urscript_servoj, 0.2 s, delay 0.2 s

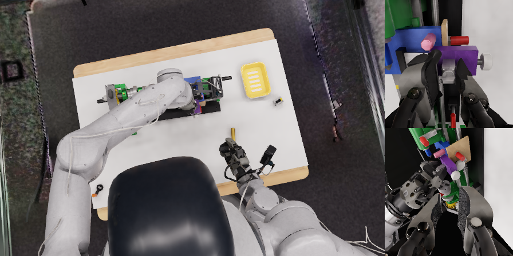R joints -131 -47 68 -126 38 -11 -28, 261 -193 153, 88 17 -45, -47 24 -85, 19. L joints 11 -96 12 -51 24 -30 -49, 419 -112 119, 0 -27 -96, -100 5 -1, 15. Camera 155 -49 1361, 14 -3 -99, -20 -98 0
servoj([-2.2814, -0.8219, 1.1924, -2.2038, 0.6563, -0.1996, -0.4844]) # right
rq_move(215) # right
servoj([0.1921, -1.6769, 0.2134, -0.8923, 0.4105, -0.5227, -0.8475]) # left
rq_move(224) # left

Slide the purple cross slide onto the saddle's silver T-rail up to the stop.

rq_move(217) # right
servoj([0.1898, -1.7033, 0.2135, -0.8268, 0.4154, -0.5607, -0.8326]) # left
rq_move(255) # left
